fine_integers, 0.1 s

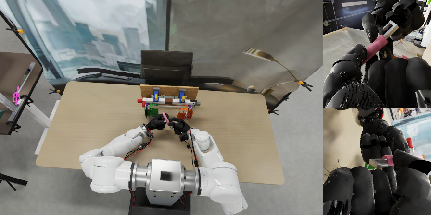R 380 -10 205, 20 97 15, -55 -1 84, 10, tips -14 -142 199, -12 -155 192, -21 -125 110, -6 -125 109, 8 -117 98. L 394 3 217, -9 -61 79, 70 -61 -38, 11, tips -7 134 201, 0 150 192, -19 123 108, -9 124 94, 8 116 92. Camera -135 20 1262, 50 2 -86, 7 -100 2
37966,-1041,20476,-3062,17167,18808,1018,-1427,-14225,19909,-1245,-15525,19233,-2087,-12477,11037,-576,-12502,10936,820,-11731,9830,39361,295,21715,4244,7294,-22895,1120,-670,13414,20138,28,14962,19203,-1924,12304,10807,-905,12402,9350,757,11562,9242

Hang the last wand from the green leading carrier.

37978,-1053,20480,-3049,17162,18820,2224,-1464,-14228,19915,-1253,-15541,19243,-2089,-12479,11035,-581,-12504,10929,810,-11736,9814,39366,292,21727,4249,7302,-22886,0,-672,13412,20139,26,14970,19208,-1926,12306,10805,-906,12404,9349,752,11566,9235
